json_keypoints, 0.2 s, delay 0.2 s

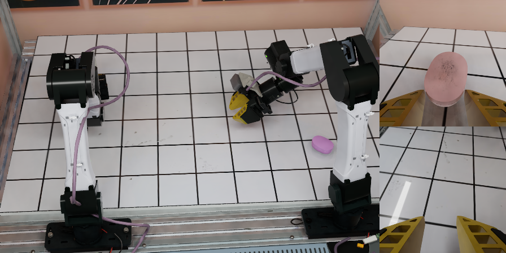R 315 -78 86, -9 82 -57, 99 13 4, 35. L 504 331 54, 94 13 -33, 14 -99 0, 38. Camera -672 116 1124, 67 -5 -74, -7 -100 0
{"right": {"points": [325.9, -175.5, 154.4, 287.9, -81.4, 84.7, 342.8, -74.1, 86.7]}, "left": {"points": [392.1, 315.7, 93.5, 508.3, 302.8, 54.0, 500.5, 359.8, 54.3]}}

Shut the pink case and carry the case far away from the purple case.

{"right": {"points": [325.8, -175.5, 154.3, 287.7, -81.4, 84.6, 342.9, -74.0, 86.7]}, "left": {"points": [387.4, 319.8, 62.2, 498.2, 314.6, 10.8, 490.7, 360.9, 11.2]}}
